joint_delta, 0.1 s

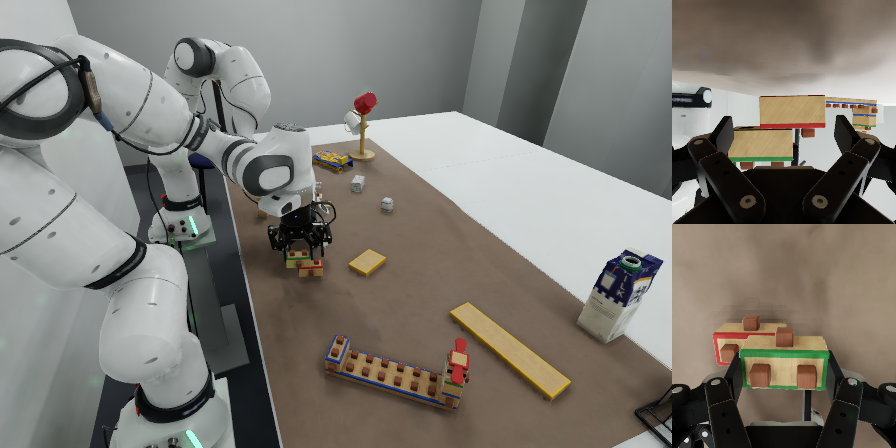R joints -3 -27 43 -154 26 131 122, 298 -158 76, 0 0 -100, -98 19 0, 64. L joints -13 22 -36 -130 -98 135 -34, 327 -123 46, -20 -90 -38, 98 -21 -3, 87. Camera 146 -903 647, 28 80 -53, 95 -33 0

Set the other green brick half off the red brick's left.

R500500500501500498500461 L485543498533477511517501
